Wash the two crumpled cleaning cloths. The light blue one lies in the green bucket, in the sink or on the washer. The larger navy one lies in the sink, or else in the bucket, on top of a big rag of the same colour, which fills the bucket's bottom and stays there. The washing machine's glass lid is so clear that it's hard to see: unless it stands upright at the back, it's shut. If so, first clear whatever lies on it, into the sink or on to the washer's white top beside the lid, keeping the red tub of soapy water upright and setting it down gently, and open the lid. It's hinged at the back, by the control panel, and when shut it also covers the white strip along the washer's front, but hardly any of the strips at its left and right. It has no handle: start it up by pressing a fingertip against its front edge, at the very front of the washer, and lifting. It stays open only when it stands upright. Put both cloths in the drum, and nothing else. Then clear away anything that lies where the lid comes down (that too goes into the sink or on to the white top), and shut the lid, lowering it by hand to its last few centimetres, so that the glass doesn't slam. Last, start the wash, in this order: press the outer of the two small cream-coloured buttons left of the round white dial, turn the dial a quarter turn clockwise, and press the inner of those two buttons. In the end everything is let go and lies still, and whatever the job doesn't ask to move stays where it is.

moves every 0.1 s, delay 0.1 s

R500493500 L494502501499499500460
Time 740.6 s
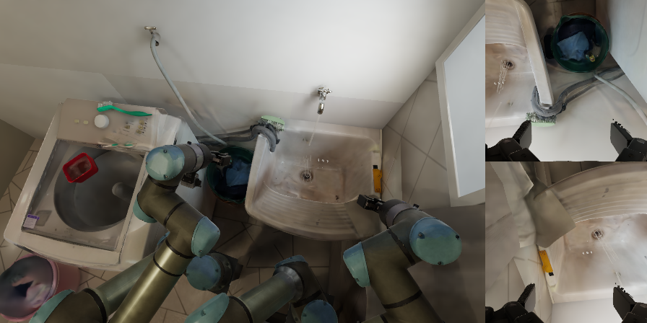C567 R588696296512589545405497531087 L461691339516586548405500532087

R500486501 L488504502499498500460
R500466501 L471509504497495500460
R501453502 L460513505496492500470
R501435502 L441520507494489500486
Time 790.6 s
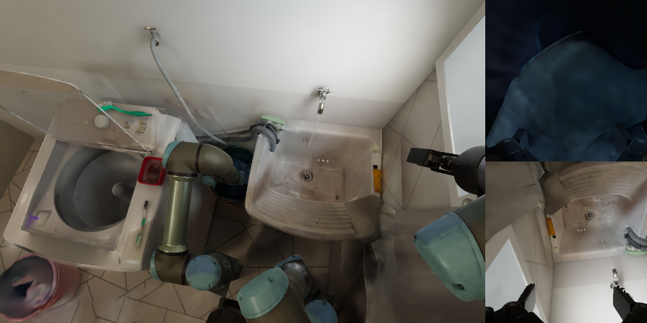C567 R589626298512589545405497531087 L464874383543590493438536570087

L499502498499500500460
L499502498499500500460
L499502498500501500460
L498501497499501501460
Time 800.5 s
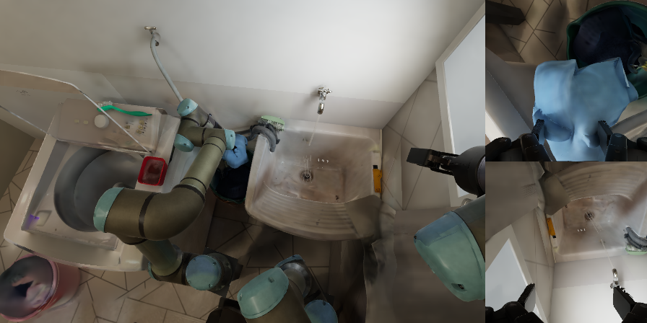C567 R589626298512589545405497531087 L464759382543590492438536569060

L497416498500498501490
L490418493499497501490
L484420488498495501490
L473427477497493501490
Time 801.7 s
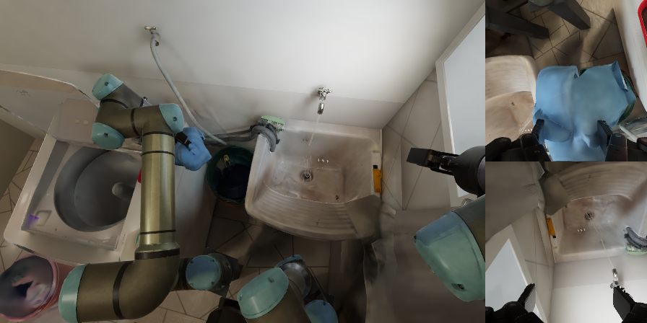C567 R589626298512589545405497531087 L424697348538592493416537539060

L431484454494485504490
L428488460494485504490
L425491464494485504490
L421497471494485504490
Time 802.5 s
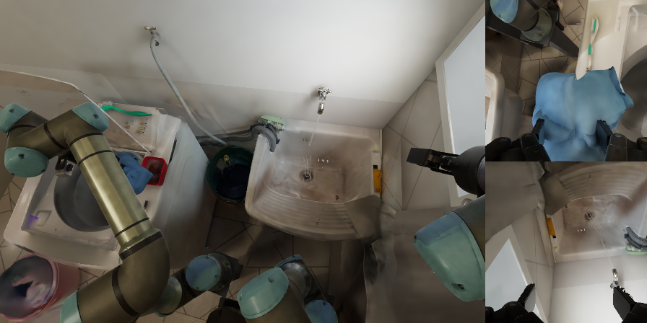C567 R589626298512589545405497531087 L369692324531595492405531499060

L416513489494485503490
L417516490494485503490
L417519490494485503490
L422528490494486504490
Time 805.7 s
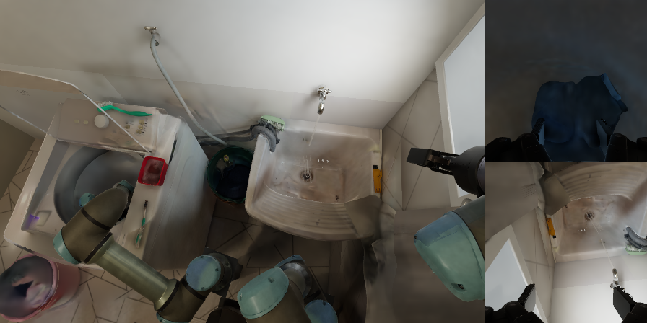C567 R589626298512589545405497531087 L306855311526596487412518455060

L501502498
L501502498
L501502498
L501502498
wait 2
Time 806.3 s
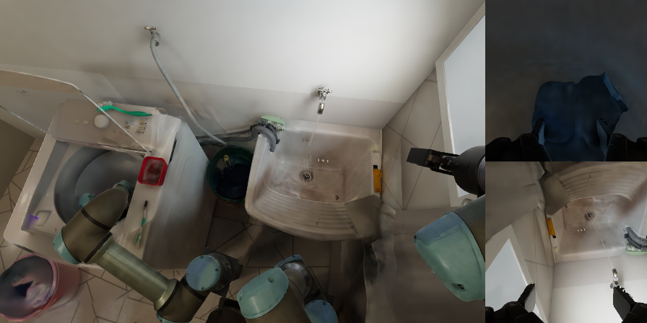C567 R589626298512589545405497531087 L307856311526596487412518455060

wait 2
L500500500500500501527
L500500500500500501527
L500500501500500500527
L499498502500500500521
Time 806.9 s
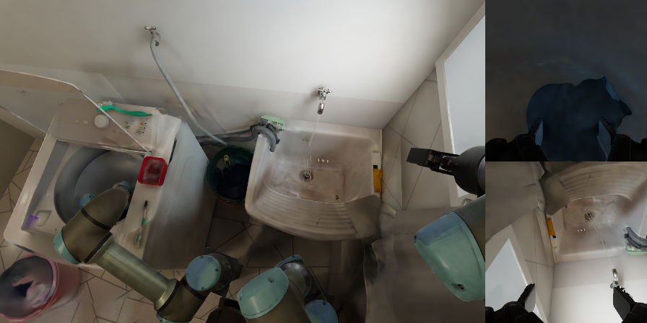C567 R589626298512589545405497531087 L307856310526596487412517455079

L499498502501500500508
hold
hold
hold
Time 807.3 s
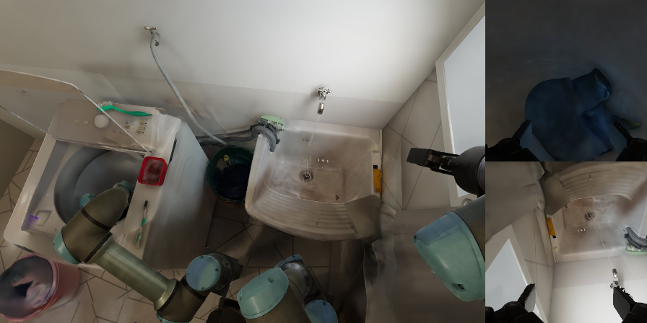C567 R589626298512589545405497531087 L307856311526596487412518456087

hold
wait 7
L500495500
L500489500
L501473500
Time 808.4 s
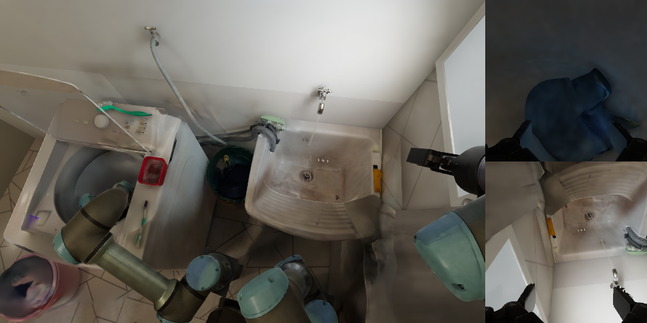C567 R589626298512589545405497531087 L307854311526596487412518455087

L501461501
L501442501
L500432502
L501422502
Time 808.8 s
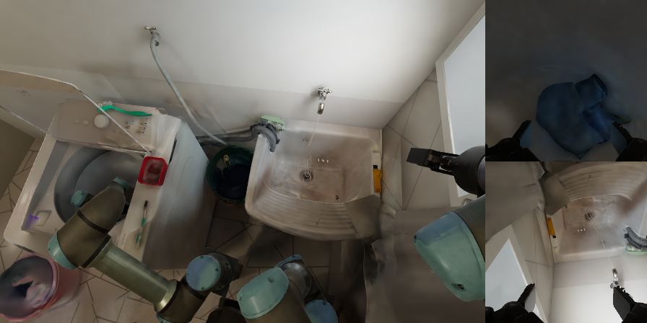C567 R589626298512589545405497531087 L307836311526596487412518455087

L501421503499499500500
L501419502
L500419503
L499419503
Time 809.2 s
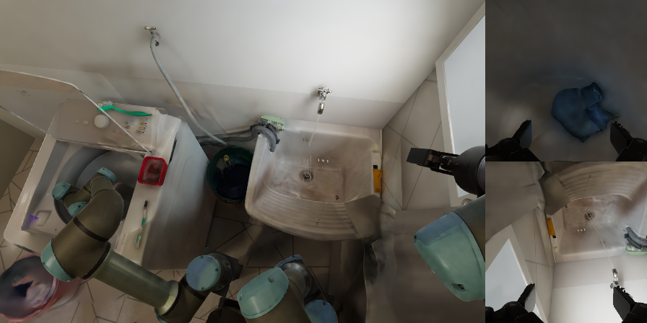C567 R589626298512589545405497531087 L307807311526596487413518455087

L499419503
L499419503
L500419503
L500419503500499500500
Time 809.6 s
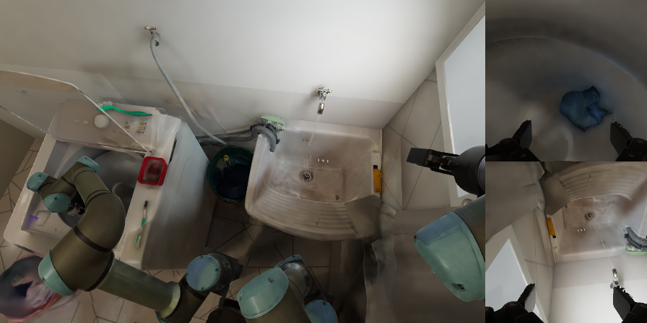C567 R589626298512589545405497531087 L307777312526596487413517455087

L500419503
L502419503
L505420503500499501500
L517422504500497500500
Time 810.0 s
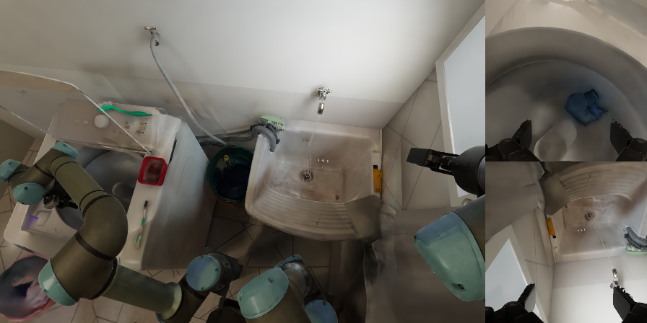C567 R589626298512589545405497531087 L308748313526596487413517454087

L527425504499496500500
L545436505499495500500
L556445505498494500500
L569462505498492500500
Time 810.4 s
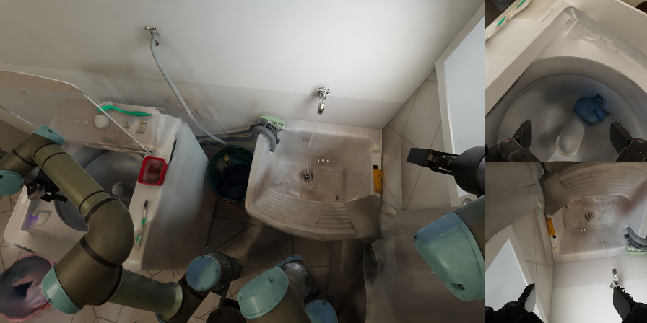C567 R589626298512589545405497531087 L322723314527595487416517448087

L574473505498491499500
L579486505498491500500
L580490506498491500500
L580493506497491500500
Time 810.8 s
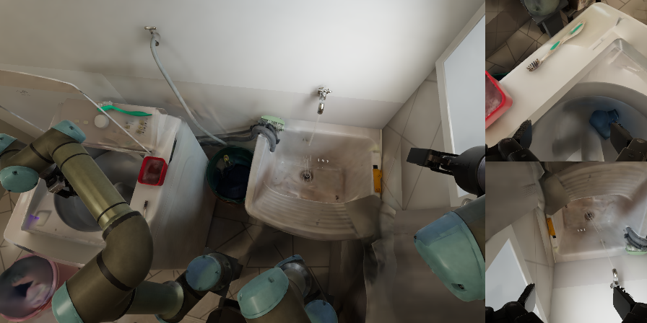C567 R589626298512589545405497531087 L350716316529595488423515438087

L580492506498491499500
L580493505498491499500
L581493505498491499500
L580495509497491500500
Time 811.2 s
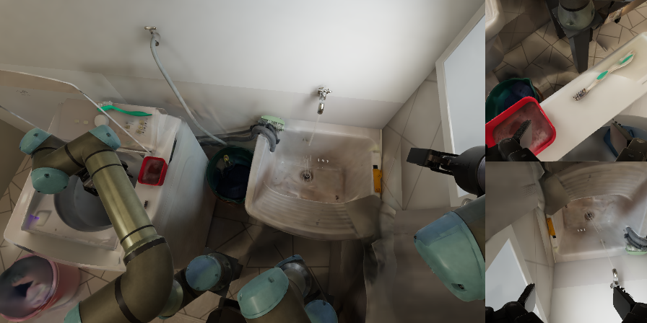C567 R589626298512589545405497531087 L379713318531594489431514430087

L579497512497491500500
L577502520497491500500
L576505525498490499500
L573510534498490499500
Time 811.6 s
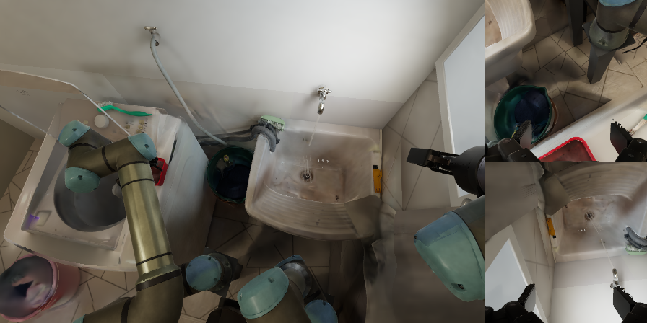C567 R589626298512589545405497531087 L407713325532594489439512421087

L570514538498490499500
L563519546497491500500
L559522551497491500500
L553527556497491500500
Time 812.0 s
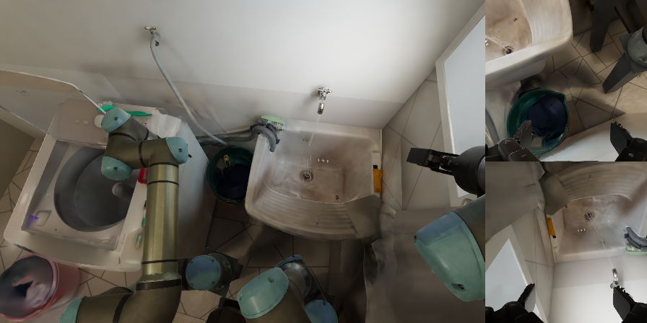C567 R589626298512589545405497531087 L431718341534594491449510414087

L550530557497491499500
L546538555497492499500
L544542553498493499500
L538553546498494500500
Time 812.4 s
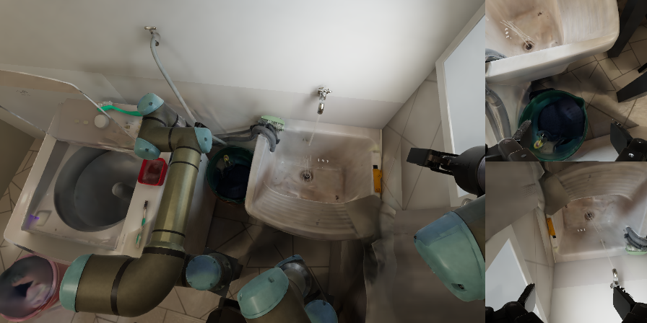C567 R589626298512589545405497531087 L448731361536593492459508409087

L533562540498494500500
L525572529498495500500
L519576522499496500500
L511580511
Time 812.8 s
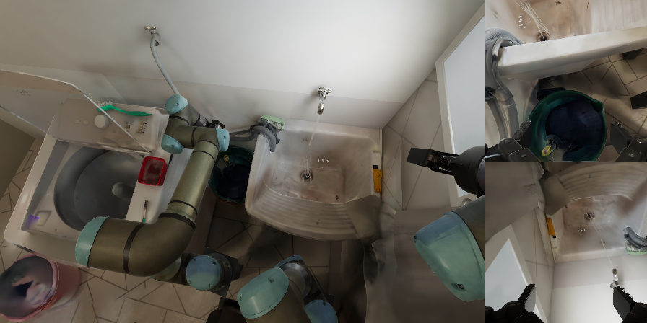C567 R589626298512589545405497531087 L457755374537593493465507407087

L506581506
L502582501
L501582500499499500500
L501582499
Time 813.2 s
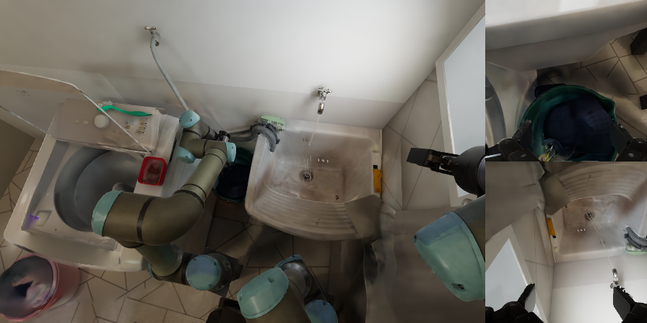C567 R589626298512589545405497531087 L459784375537593494466507406087

L501582499
L500583499
L500583499
L500581499
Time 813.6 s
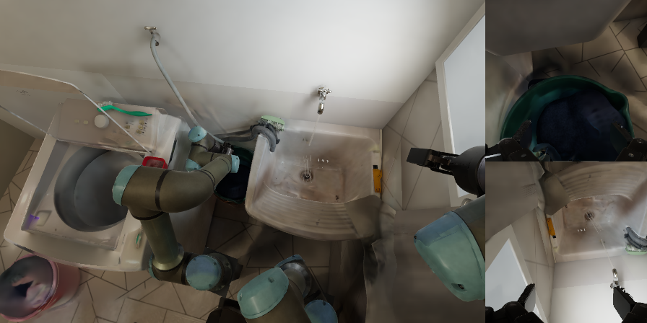C567 R589626298512589545405497531087 L459813375537593494466507406087

L500579499
L500567499
L501556500
L501537500499499500500
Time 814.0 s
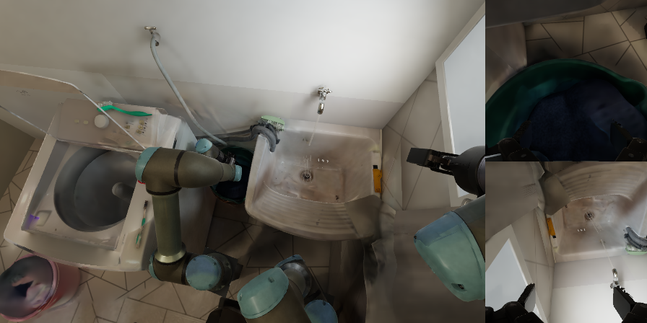C567 R589626298512589545405497531087 L459838375537593493466506406087

L501526499
L501512500
L500506500
hold
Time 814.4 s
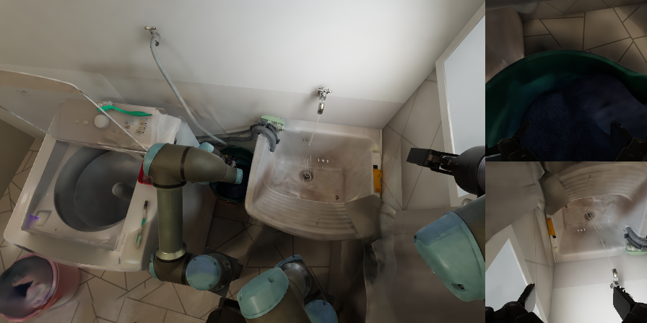C567 R589626298512589545405497531087 L459844375537593493467506406087

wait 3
L501507500
L501512500
L500527500
L500537500
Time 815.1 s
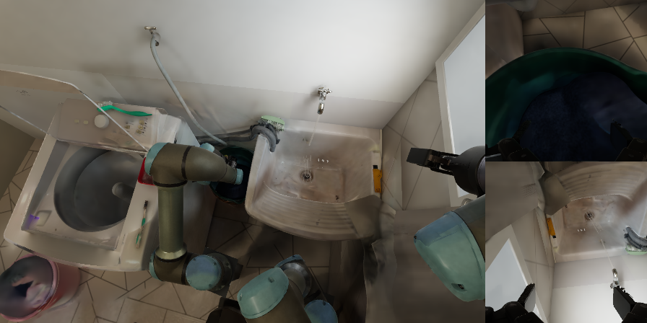C567 R589626298512589545405497531087 L459848375537593493467506406087

L500550500
L500553500
L500548499
L500538499
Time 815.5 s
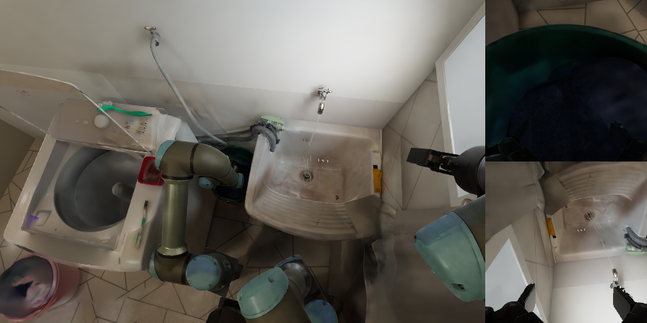C567 R589626298512589545405497531087 L459867375537593493467506406087

L500529500
L501526500
L501521500
L500517500
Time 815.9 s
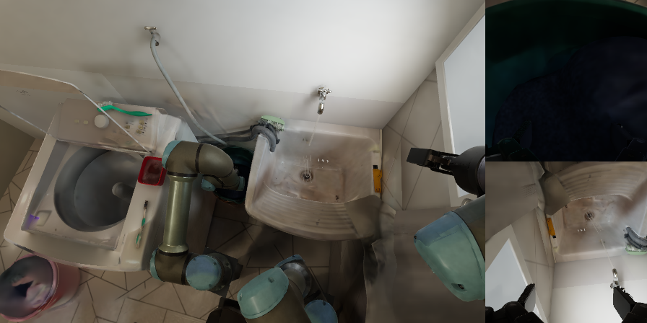C567 R589626298512589545405497531087 L459876375537593493467506406087

L500511500
L500508500
L500506500
L500507500
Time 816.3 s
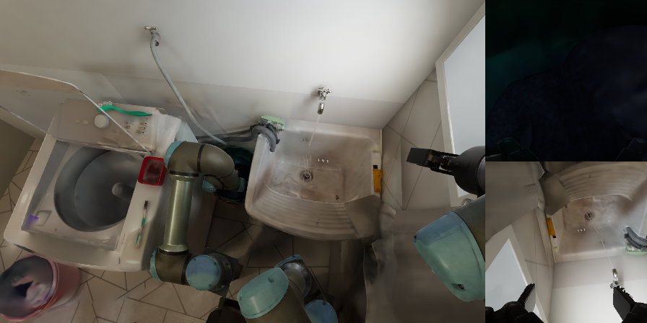C567 R589626298512589545405497531087 L459880375537593493467506406087

L500506500
L500506500
L500505500
L500505499
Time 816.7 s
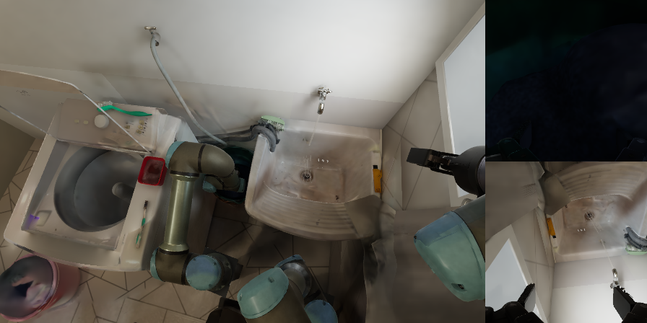C567 R589626298512589545405497531087 L459881375537593493467506406087

L500503499
L500502499
hold
L499502499
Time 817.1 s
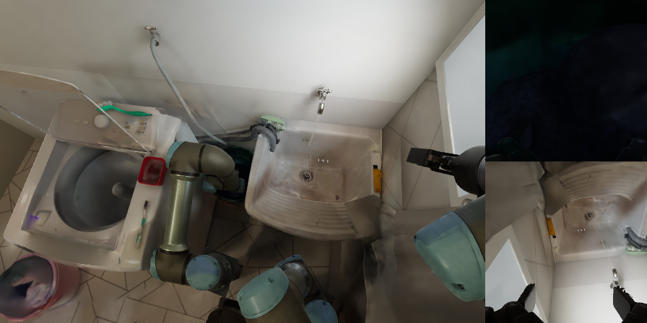C567 R589626298512589545405497531087 L459882375537593493467506406087

L499502499
L499502499
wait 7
L500501499500500500460
L500501499500500500460
L500501499500500500460
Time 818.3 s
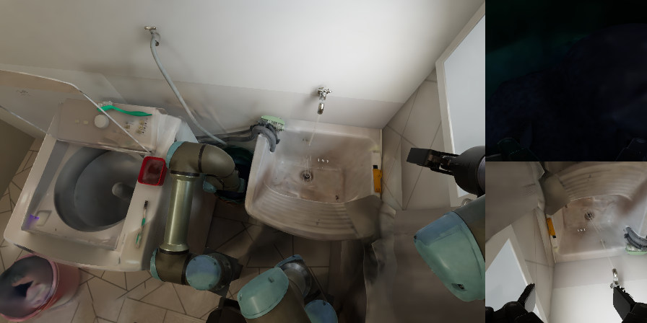C567 R589626298512589545405497531087 L459881375537593493467506406075

L498500498500500501460
L496500498501500501460
L497502499501500501460
L498497496500500500464
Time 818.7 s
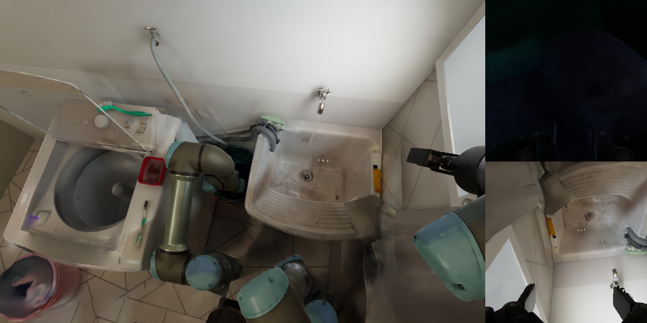C567 R589626298512589545405497531087 L459880374537593493467506406019

L498496498500500500481
L498496498500500500488
L499497499500500500489
L499499500500500500489
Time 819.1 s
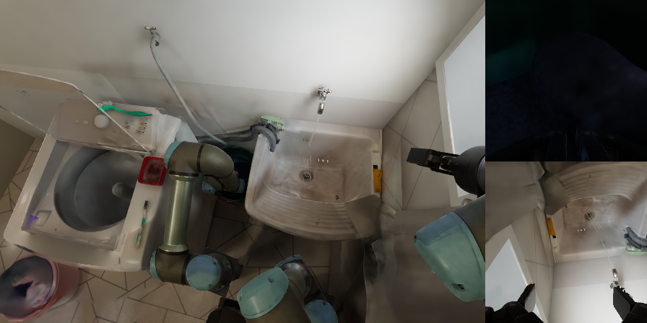C567 R589626298512589545405497531087 L458879373537593493467506406011

hold
hold
hold
hold
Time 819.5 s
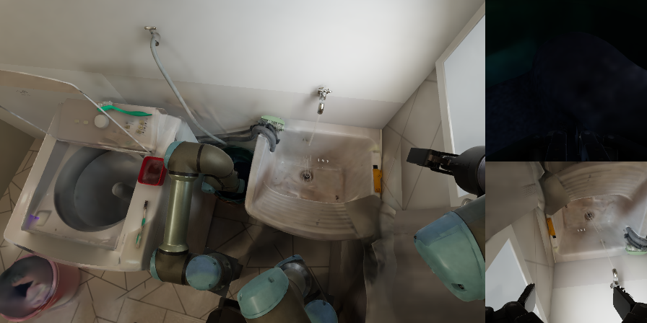C567 R589626298512589545405497531087 L458879373537593493467506406011

hold
hold
hold
hold
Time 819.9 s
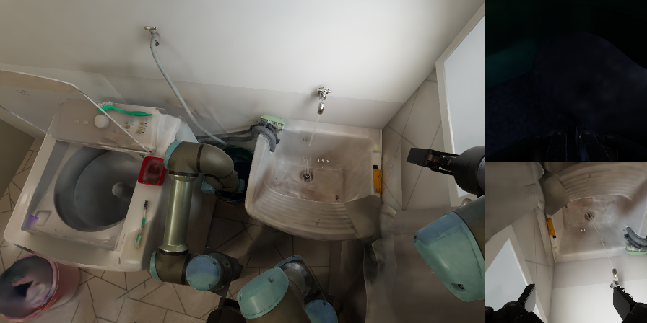C567 R589626298512589545405497531087 L458879373537593493467506406011

hold
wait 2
L500496500
L500492500
L500481500
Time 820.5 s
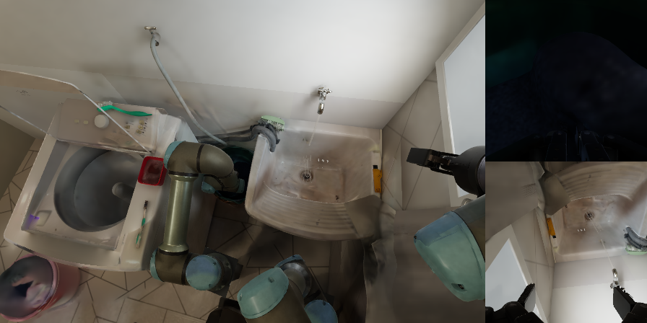C567 R589626298512589545405497531087 L458878373537593493467506406011

L501473500
L501459500
L501451501
L501441501
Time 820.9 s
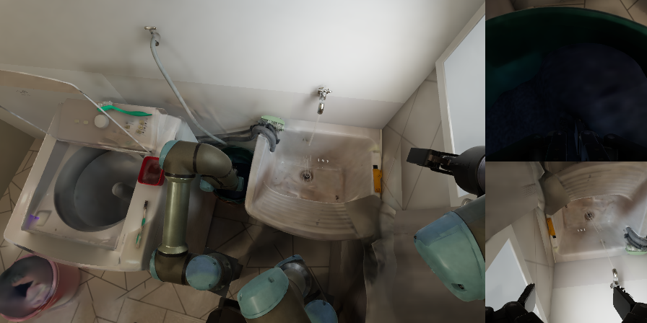C567 R589626298512589545405497531087 L458865373537593493467505406011

L501436501
L501433500
L501432501
L501433501
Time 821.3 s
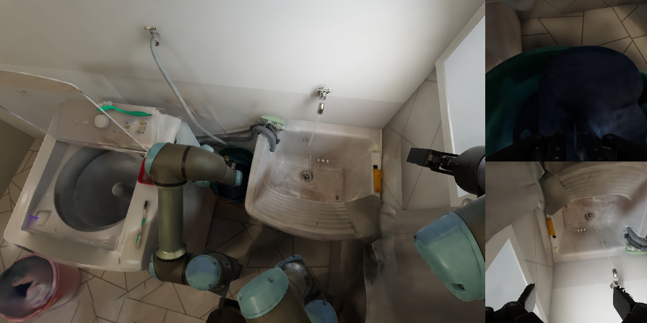C567 R589626298512589545405497531087 L458841373537593492467505406009

L501433501
L501438500
L501442500
L501454500
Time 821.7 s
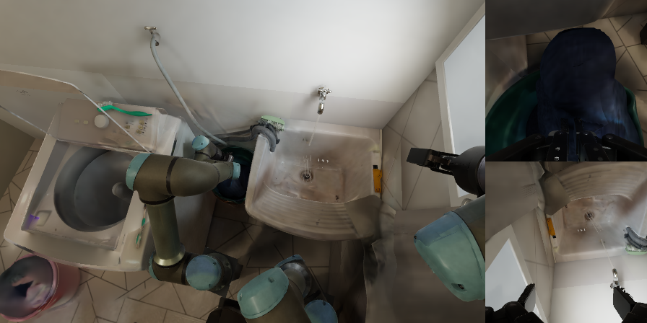C567 R589626298512589545405497531087 L458819373537593493467505406008

L501462501
L501475501
L501481502
L501492501
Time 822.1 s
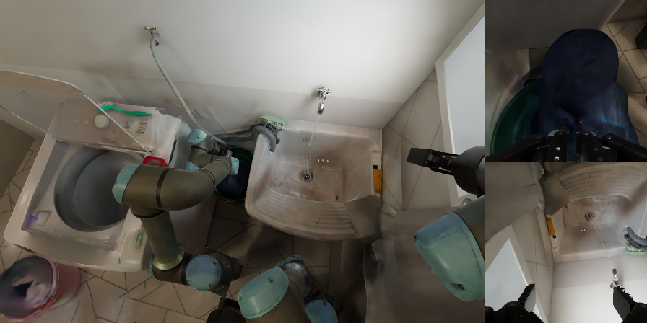C567 R589626298512589545405497531087 L458808373537593492467505406008

L501496502
L501499502
hold
hold
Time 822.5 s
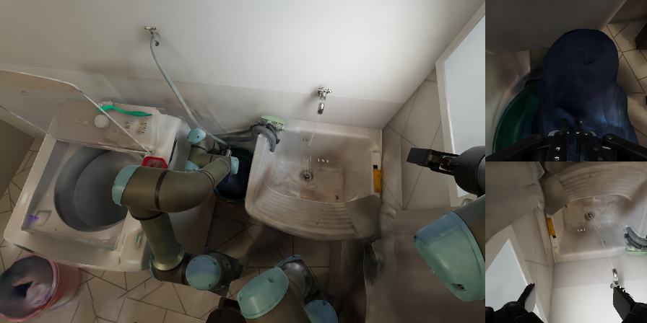C567 R589626298512589545405497531087 L458807373537593492467505406008

hold
hold
hold
hold
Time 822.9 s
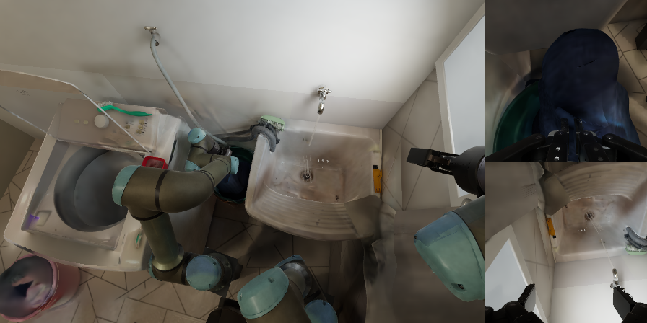C567 R589626298512589545405497531087 L458807373537593493467506406008

hold
hold
hold
hold
